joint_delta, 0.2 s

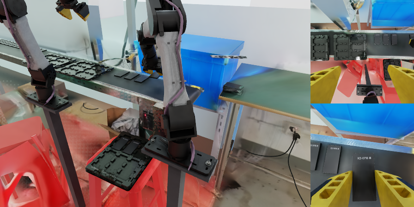R joints 45 122 90 -31 19 31, 396 4 68, 53 7 -84, 16 -99 2, 43. L joints 13 77 97 -83 5 10, 271 359 310, 46 2 -89, 3 -100 0, 94. Camera -407 -476 439, 74 45 -50, 52 -86 0

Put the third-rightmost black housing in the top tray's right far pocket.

R530428424498525539487
